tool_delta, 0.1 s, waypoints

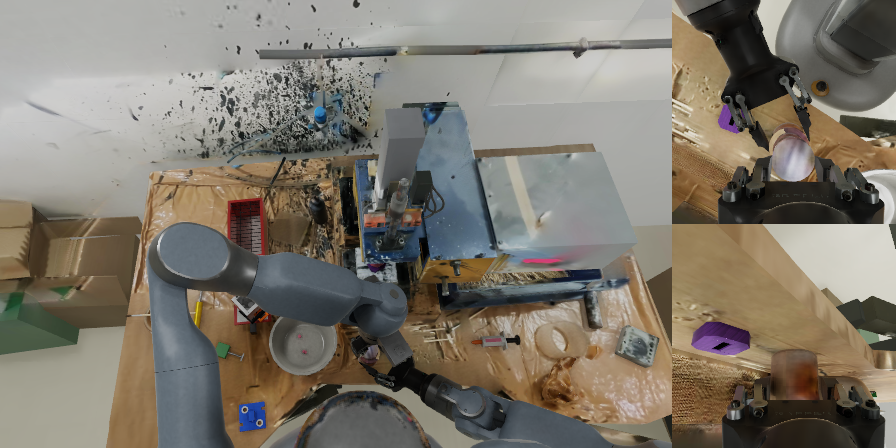R 89 1158 244, -72 47 51, -57 0 -82, 52. L 84 1086 245, -1 100 -1, -85 -1 -52, 46. Camera 1187, 0 88 47, 100 -1 0

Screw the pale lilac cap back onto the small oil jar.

R500500500500500500458 L504495501500501499454
